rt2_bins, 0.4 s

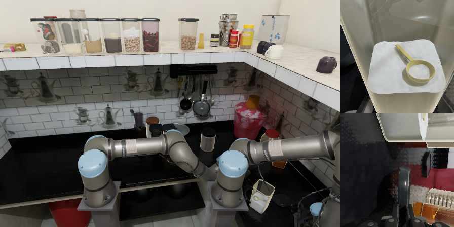R 89 -735 60, 89 12 -44, 44 7 90, 12. L 158 -554 27, -65 -56 -52, -66 75 0, 84. Camera -644 -30 1058, 88 0 -47, 0 -100 0

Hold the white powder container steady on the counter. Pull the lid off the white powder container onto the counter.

0 126 128 122 126 129 121 255 128 128 128 128 128 128 42
